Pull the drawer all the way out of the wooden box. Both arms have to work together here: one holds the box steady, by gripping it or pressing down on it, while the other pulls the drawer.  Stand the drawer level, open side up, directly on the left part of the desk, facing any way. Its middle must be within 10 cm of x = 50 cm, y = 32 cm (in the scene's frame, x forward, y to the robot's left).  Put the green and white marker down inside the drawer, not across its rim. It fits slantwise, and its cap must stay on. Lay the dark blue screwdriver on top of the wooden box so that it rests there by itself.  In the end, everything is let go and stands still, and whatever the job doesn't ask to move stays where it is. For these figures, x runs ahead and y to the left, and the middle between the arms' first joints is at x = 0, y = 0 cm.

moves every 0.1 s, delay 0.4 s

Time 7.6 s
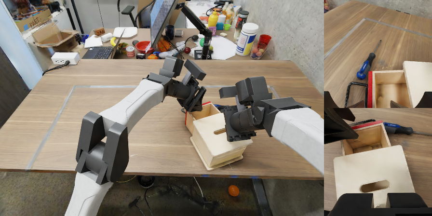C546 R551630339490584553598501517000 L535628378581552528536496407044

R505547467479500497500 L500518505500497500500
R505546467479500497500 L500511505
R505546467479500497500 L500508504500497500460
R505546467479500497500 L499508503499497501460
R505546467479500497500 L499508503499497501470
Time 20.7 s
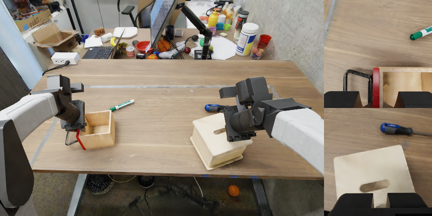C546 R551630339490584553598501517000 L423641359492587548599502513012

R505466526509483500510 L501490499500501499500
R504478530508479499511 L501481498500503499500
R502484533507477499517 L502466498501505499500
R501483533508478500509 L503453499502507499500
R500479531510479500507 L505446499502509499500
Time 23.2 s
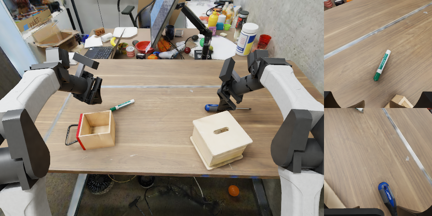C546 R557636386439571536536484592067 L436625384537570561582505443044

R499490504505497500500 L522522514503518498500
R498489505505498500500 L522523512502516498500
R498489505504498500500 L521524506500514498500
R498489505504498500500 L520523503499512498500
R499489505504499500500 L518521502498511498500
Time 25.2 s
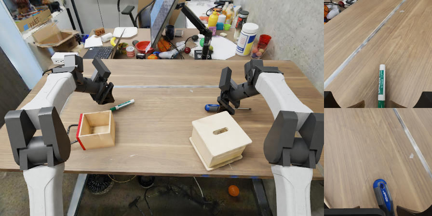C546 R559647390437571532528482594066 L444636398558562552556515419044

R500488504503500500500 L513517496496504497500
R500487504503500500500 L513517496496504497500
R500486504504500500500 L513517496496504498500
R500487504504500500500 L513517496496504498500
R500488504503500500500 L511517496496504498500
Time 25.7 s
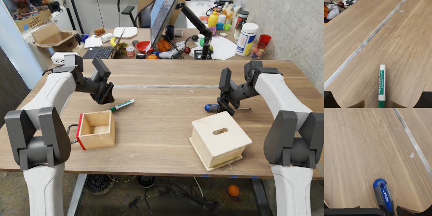C546 R559648390437571532528482594066 L444636399558562552556516419044

R500488504503500500500 L510517496496504498500
R500487504503500500500 L508517496496503498500
R500487504503500500500 L507515496496503499500
R500488504503500500500 L507514497496503499500
R500489504503500500500 L507514497496503499500
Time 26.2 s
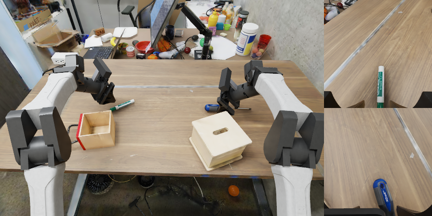C546 R559648390437571532528482594066 L445636398559562552555515418044

R500490503503500500500 L507513497497503499500
R500490503 L507511497497503499500
R500490503 L507510497497503499500
R500490503 L507510497497503499500
R498494505 L510514500497503499500
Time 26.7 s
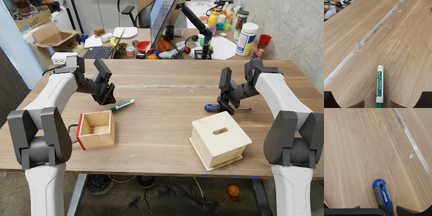C546 R559647390437571532528481594066 L445637398560562551555514418044

R496497508 L513518503497502500500
R492506513502501498500 L518527508496502500500
R489515517502501497500 L522535512496502501500
R489522518501501497500 L519538514496501502500
R491528515500502497500 L514538510496500502500
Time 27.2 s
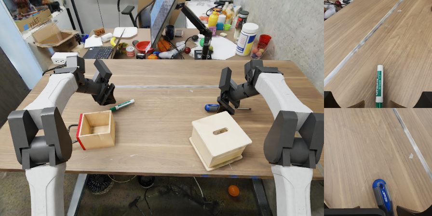C546 R559647390437571533528481594066 L446638398560562550555514418044

R497526511500502498500 L507533507497500501500
R502520510501503498500 L502527506
R504517508502503498500 L500523506
R503519507501502498500 L501523505
R503517505 L501522504
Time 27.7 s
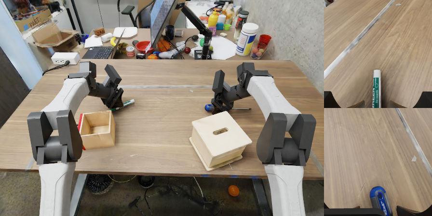C546 R555653394438572532526481594066 L452648402561564546552512416044

R500500500500500500500 L500500500500500500500
L500500500500500500500
hold
hold
R500509504501501499500 L505507500498500500500
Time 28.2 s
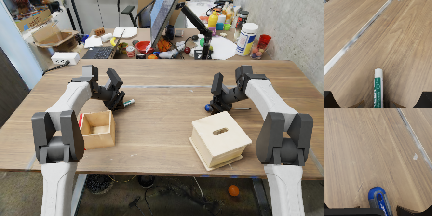C546 R555656395438571533527480594066 L452652404561564548552513416044

R501517507501501497500 L509515501497501500500
R501516507501501497460 L508515501497500500460
R501516507501501497460 L507514500497500500460
R501515506501501497460 L507515497496500500469
R500513503500501498467 L505514497496500500486
R500514501499501498471 L504514497496500500486
R500514500498501498471 L504514497496500500486
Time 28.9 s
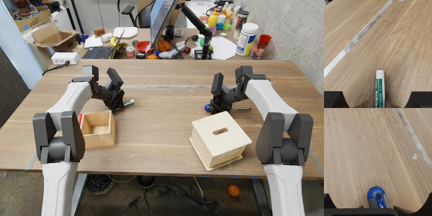C546 R555656396438571534528479594044 L452652404561563548552514416023

R500514498497501498471 L504514497496500500490
R501506496497501498490 L504507495496500500490
R501499493497501498490 L504501493496500501490
R501482487497501498490 L503485486496500501490
R501464480497502498490 L503470481496500501490
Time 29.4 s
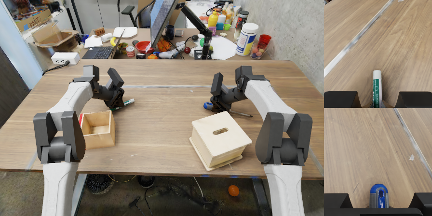C546 R555657397438570536528477593030 L453652404561563548552514416014

R500446474497503498490 L500454472494499502490
R499427474499505499490 L498439468495497502490
R499431486503504499490 L498446477498498502490
R496425486504507500490 L493444471496495504490
R494426481502509501490 L488448465492492506490
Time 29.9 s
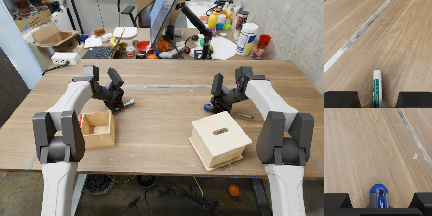C546 R555656393439572533528481594030 L453651402560565546552511416014

R492424473498513502490 L481453451486488509490
R490419468498515502490 L476451442484485511490
R489431463497518503490 L474456441484485511490
R489447460497520503490 L475465442485485511490
R491464464497519503490 L478479449485487509490
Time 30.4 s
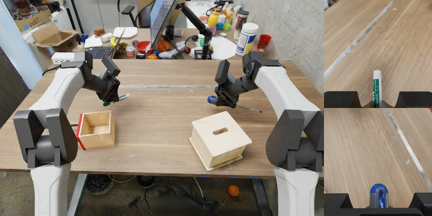C546 R555635387440572536534482592030 L451633393555570545556509418014

R492478471498520503490 L477489449484486509490
R493485477501521503490 L475490450484486509490
R494489479502521503490 L476488451485486509490
R493485482503520503490 L480483460489489508490
R494480489506518503490 L484483468493491506490
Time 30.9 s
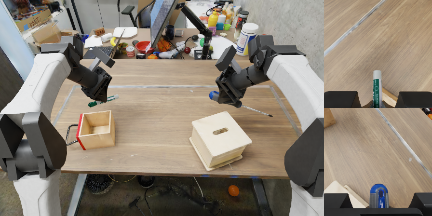C546 R550618371445574540550491586030 L445619377539582541567505426014

R495479492507517503490 L488486473494493505490
R496481493507515502490 L490488477495494504490
R497482495506513502490 L492489481496495503490
R497482498506511502490 L494490485497496502490
R498482499506509502490 L495490488499497501490
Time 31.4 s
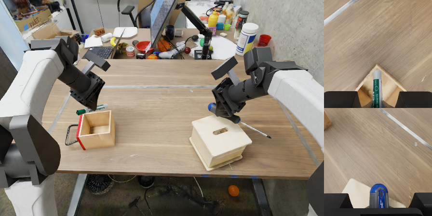C546 R546621358452576544567499574030 L438617365527591533575502434014

R498483499506508501490 L496489490
R498483497506507501490 L496489491
R497483497506507501490 L496489492
R498483498506506501490 L497489492
R499483501506505501490 L497489492
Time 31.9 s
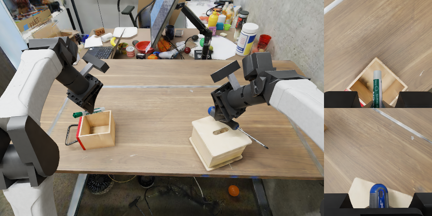C546 R545621354457576548576501566030 L437617362523593529577501436014

R500483504506504501490 L497489493
R500483505506503501490 L497489493
R499483505506502500490 L497489493
R499483505506502500490 L497489493
R499483505507502500490 L497489493
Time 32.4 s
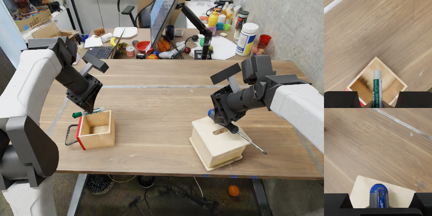C546 R544621351459576550579502562030 L437617361523593529577501437014

R499483505507502501490 L497490493
R499483505506502501490 L498493495
R499483504506502501490 L499497496
R500483504506502500490 L500500497
R500483504506502500490 L500501497
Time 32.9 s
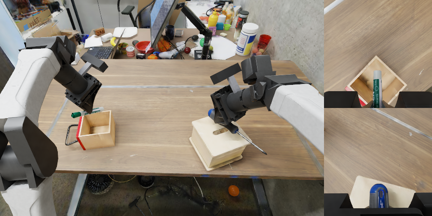C546 R544621352460576550579502561030 L436615361522593530578501437014

R500483504506501500490 L500501497
R499483504506501501490 L500501497
R499483504506501501490 L500501497
R499483504506501501490 L500500497
R499483504506501501490 L500499498
R499483504506501501490 L500499498
R499484504506501501490 L500498498
R499487504505501500490 L500498499
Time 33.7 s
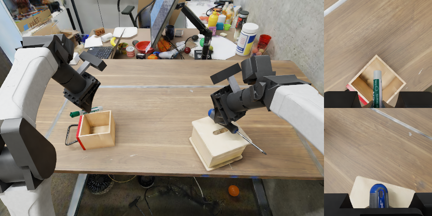C546 R544621352460576550580502561030 L436614360522593530578502438014

R499492503503501500490 L500498499
R500497502 L500498499
L500498499
R500499502 L500498499
R500499502 L500498499
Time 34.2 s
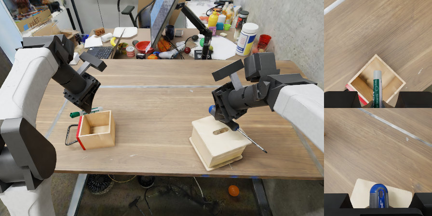C546 R544618352459574554580500560030 L436614360522593530578501438014

R500499502 L500498499
R500501502 L500503500
R500504502 L500507501
R499508502 L501518504
R498513501 L501525509502501500490
R498517500 L502530513503501500490
R498518500 L502530517505502501490
R499517501 L503527519506502501490
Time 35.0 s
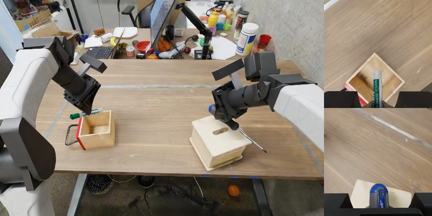C546 R544618353460573555580499560030 L436616358522593528578500438014

R499516502 L504525520507501501490
R499514503502500500490 L504524521507501501490
R499514503 L506525521506501500490
R499513503 L507524520505501500490
R499512503 L508526518504501500490
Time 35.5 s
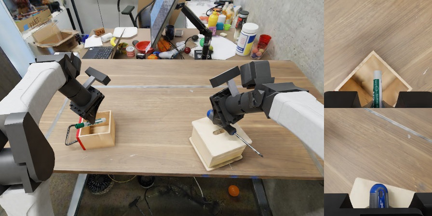C546 R543624352460574554580500560030 L436629359523594525578498438014

R499510503 L507530514
R499510502 L506533510
R499510501 L505535508
R499512499 L505536508
R499512498 L505533508
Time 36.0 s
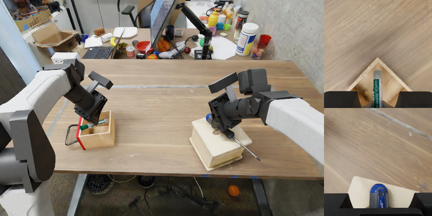C546 R543628353460573555580499560030 L437635362522593530578501438014

R500512496497500499490 L504530508
R500512495496500499490 L505524508
R500512495496500499490 L505520506
R500512495496500499519 L505518505499502500516
R500512495496500499519 L505518504498502500516
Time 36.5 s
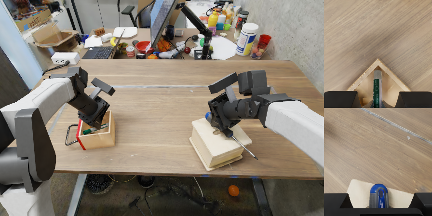C546 R543629354459571558580497560030 L437642363522593531579502438014

R500512495496500499519 L505518503498502500516
R500512495496500499500 L505518503
R501511495496500499500 L505518503
R501509496497500500500 L505518502
R501508497 L505518502
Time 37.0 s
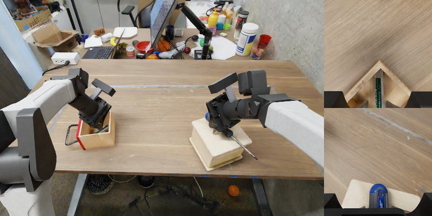C546 R543629354459571558580497560048 L437643364522592532579503438031

R501507498 L505517501
R501501498 L503508501
R501494497 L503500501
R501478495497500500513 L503486501
R502463492497500500513 L503472501
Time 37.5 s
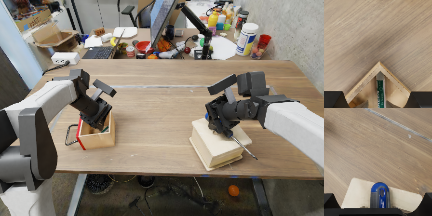C546 R543630354459571557580497560048 L437645364522592532578503438030

R504449483499500500514 L503460498499501500506
R506445471499500500505 L503455493499501500506
R507457466498500500507 L504461481497501500524
R506470470 L504466476497501500520
R505484477497499500500 L504468476498501500511
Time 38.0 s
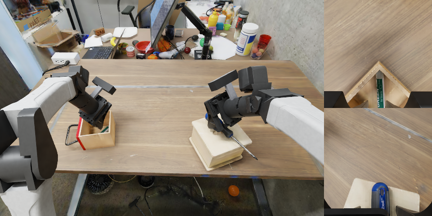C546 R543624353460572556580498560063 L437640365522592532578503438031

R504493482496499500500 L504471481
R504493486497499500500 L503477485
R503492490 L503482487500501500513
R503491493 L503486489500501500513
R503491496 L503487489501501500507
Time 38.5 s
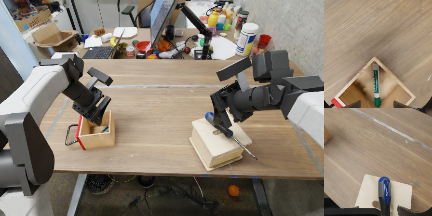C546 R544611345460572557580498560069 L438628360522593530578501438057

R502492497 L502488489
R502492497 L502488488
R502492498 L502489489
R502492498 L502491491
R503492498 L502494493
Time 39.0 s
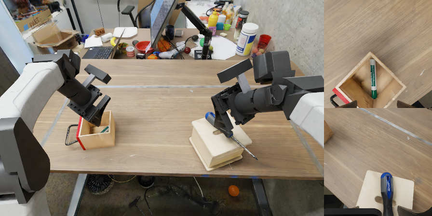C546 R544611342460573555580499560069 L438624357522593530578501438070

R502492498 L502495495
R502492498 L502496496
R502492498 L502496496
R502492498 L501496496
R502492498 L502496496
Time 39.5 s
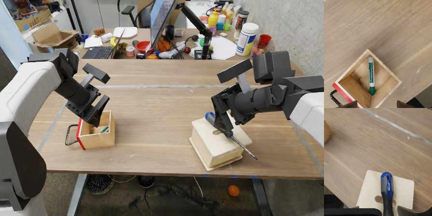C546 R544611342460574555580499560069 L438621354522593531578502438070

R502492499 L502496496
R502492499 L502496496
R501494500 L502496496
R500497500 L502496496
L501496496
L501496497
L501498499
hold
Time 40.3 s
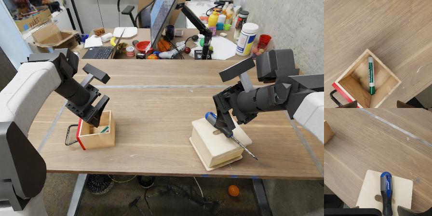C546 R545609342459573555580499560069 L438621354522593530578502438070

hold
hold
hold
hold
hold
